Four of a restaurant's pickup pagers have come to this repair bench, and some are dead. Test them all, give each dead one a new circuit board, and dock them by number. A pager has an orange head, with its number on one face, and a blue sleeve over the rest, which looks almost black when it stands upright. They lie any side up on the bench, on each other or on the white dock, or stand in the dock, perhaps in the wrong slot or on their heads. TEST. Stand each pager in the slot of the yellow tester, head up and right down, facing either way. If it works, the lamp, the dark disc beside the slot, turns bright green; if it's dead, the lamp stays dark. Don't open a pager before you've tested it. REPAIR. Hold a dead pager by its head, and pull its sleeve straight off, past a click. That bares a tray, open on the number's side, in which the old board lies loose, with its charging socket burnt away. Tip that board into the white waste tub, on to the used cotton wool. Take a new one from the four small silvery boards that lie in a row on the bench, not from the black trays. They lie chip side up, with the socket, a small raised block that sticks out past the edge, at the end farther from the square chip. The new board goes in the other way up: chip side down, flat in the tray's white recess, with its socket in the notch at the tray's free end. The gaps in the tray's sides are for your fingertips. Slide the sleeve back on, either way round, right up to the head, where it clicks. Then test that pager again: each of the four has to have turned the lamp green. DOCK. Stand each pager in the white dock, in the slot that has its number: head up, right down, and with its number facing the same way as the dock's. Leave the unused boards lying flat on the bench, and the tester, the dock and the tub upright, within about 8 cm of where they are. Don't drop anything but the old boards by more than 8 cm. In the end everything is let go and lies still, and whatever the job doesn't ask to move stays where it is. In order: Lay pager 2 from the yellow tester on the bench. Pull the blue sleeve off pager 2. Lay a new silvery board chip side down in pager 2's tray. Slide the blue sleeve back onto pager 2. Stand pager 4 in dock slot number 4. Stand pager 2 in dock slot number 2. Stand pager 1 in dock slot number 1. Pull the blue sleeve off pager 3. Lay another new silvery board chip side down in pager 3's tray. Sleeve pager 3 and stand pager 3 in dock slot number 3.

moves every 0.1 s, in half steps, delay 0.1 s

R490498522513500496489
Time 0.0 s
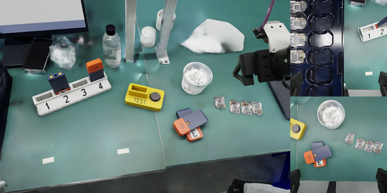C559 R576604331491589544598499521090 L402603304490587548598501519090

R478496543525500495489
R443500565546496494493
R414498579562492497500
R388502577566490504500
R380502577569490511500
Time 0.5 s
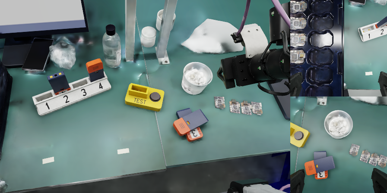C559 R565610336489583555595493529079 L402603304490587548598501519090

R378504573566494518500
R379502569563498524500
R384494564560502529500
R387490562559504533500
R393494559552506536500
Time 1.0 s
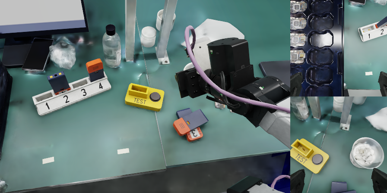C559 R540623343477565572592490538079 L402603304490587548598501519090

R396498556550508540500
R401492551547510543500
R404488547544510545500
R398500544537506540500
R393516541530502534500
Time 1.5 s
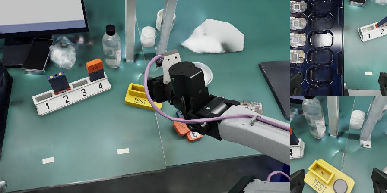C559 R520634349467547582592497539079 L402603304490587548598501519090

R379542538518494522500
R369558536510490512500
R355552546508488510500
R346542550510488512500
R352542550510490512500
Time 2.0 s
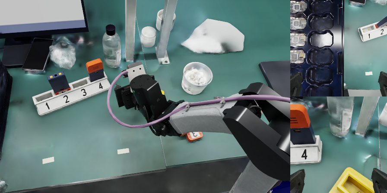C559 R493656355459546579588498547079 L402603304490587548598501519090

R361548545506492509500
R394534535507494507500
R420516526506498509500
R459502515505500507500
R478500508503502507500
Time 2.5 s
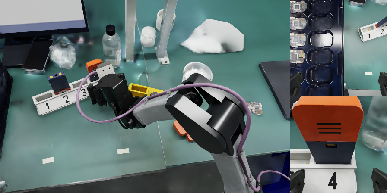C559 R474664361455544577586498551079 L402603304490587548598501519090

R487496506503502505500
R487492506503502505500
R487492506503502505500
R487494506503502505500
R491496504
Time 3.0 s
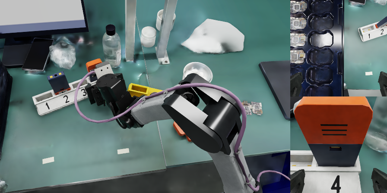C559 R473664361454544578586499551079 L402603304490587548598501519090

R496500501
hold
R500494502
R500494502
R498496502
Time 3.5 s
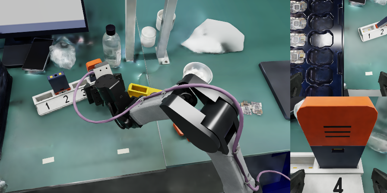C559 R472665361455543578586499551079 L402603304490587548598501519090

hold
hold
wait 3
R506514501494500491500
R511528504487500481500
R501518516492500486500
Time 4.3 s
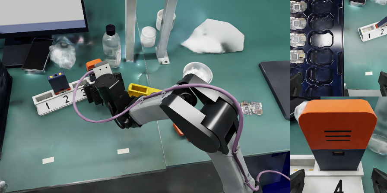C559 R472664362455543578586499550079 L402603304490587548598501519090

R491506527497500493500
R486500530507500505500
R486496532514500515500
R499512526510500510500
R508524522504502503500
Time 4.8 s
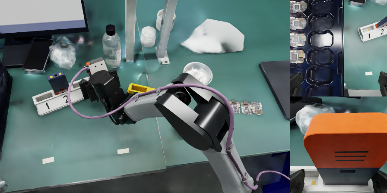C559 R467665365454540579586500550079 L402603304490587548598501519090

R511512518
R509502516
R510502512
R510502512
R510504512
R510504512
R510504510
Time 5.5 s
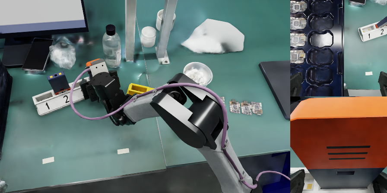C559 R468666367454539580587501550079 L402603304490587548598501519090

R505504505
R500502498
R497502495
R497502495
R497502495
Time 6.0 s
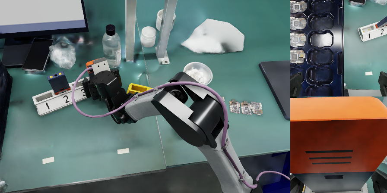C559 R469667368455539580587501549079 L402603304490587548598501519090

hold
hold
hold
R500500498500500500460 L522504512504526503488
R500500500500500500460 L542510526509550504488
R500500500500500500460 L578524539517590507494
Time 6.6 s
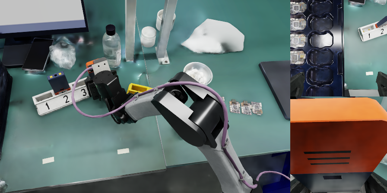C559 R469667368454538580587500549057 L402603304492587548599502515081

R502502500500502500460 L609530549525622509500
R500504498498500498460 L625532550535636509500
R499506496497500495460 L625530550543640508500
R494498497 L625534548554636506500
R490490498499498496490 L625534548560636503500
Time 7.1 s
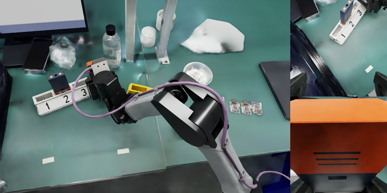C559 R468666368454539580587500550053 L419613311524582552586507449078

R490472500500498500490 L625538548567632500500
R489456502503500505490 L623538548574630498500
R487436502506500509490 L624540544579622492500
R487418504508498512490 L624540542582616487500
R485400503512498514490 L610544531558590482500
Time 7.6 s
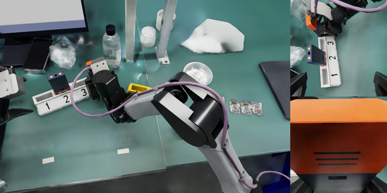C559 R468667368454540580587499550053 L440626319562566542527533409078

R483384503513498519490 L596548520536568482500
R479366484520486524490 L566534504511538486500
R474356465525472527490 L544524492496518489500
R478358421537444529490 L525508488492508490500
R477356386545420529490 L517502487492504490500
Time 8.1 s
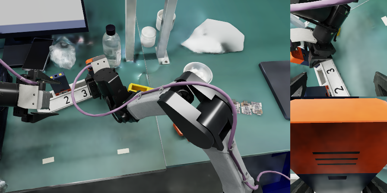C559 R470662366451538579585499553053 L453636323576558529498547412078

R471356352560398529490 L515500486492504490500
R464358333568384529490 L515500486492504490500
R452380330574378528490 L515500486492504490500
R455414337575380524490 L515500486492504490500
R439442369569392523490 L512502488492504490500
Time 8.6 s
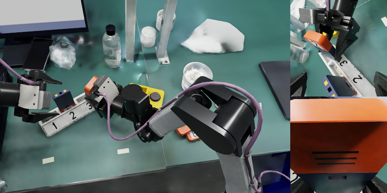C559 R468655340412520544542489590053 L453636323577557528498547412078

R432474396561402520490 L508502489493502493500
R427488444542434514490 L505502493493500495500
R428478480528462515490 L501500494
R452462495518482514490
R474466497512490510490
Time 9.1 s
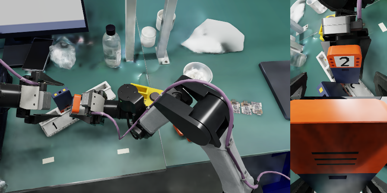C559 R455655329400507504501467594053 L455636322579555526499544410078

R489474494509494508490
R492474499507498507490
R492474500507500507490
R491474502507500507490
R491474502507500507490
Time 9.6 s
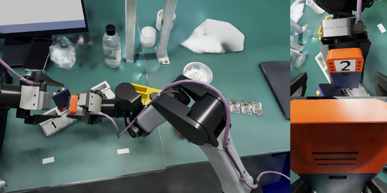C559 R454654327400506500498466594053 L455636322580555525499543410078

R493476503505500507490
R497482504503500505490
R499486504
R501488504
R501490504
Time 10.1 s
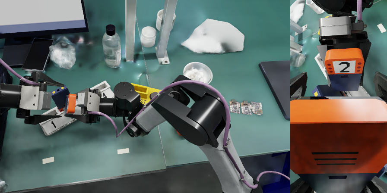C559 R453652327400504500498464593053 L455636322580555525499543410078

R502492502
R500492502
R500494500
R500496500
R500496500
R500496500
R500496500
R500496500
R500496500
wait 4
L504502501498500500500
L508504501494498497500
L514510503491496496500
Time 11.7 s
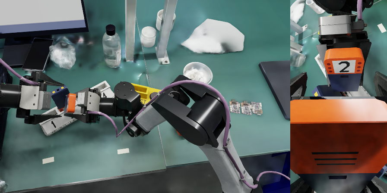C559 R453652328400503500498464593053 L455636322580555525499543410078

L522514504490496498500
L528518503490498498500
L529524506490498500500
L524526502492500500500
L521524498494502501500
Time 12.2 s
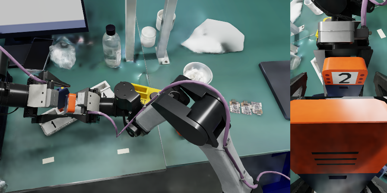C559 R453652328400503500498464593053 L459638323581555523501537407078

L511518496
L505514495
L503512496
L501512494
L501512494
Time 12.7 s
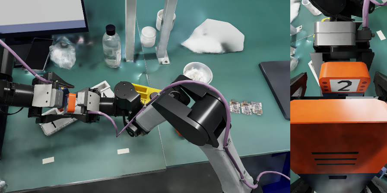C559 R453651327400503499498463593053 L461639323581555521500536407078

L501512494
L501512494
L501510494
L500506498
hold
hold
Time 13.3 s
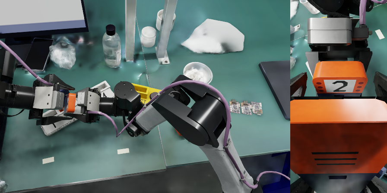C559 R453651327400503499498463593053 L461640322580556521500535406078

hold
hold
L500500500500500500460
L500500500500500500460
L500500500500500500460
L500500500500500500460
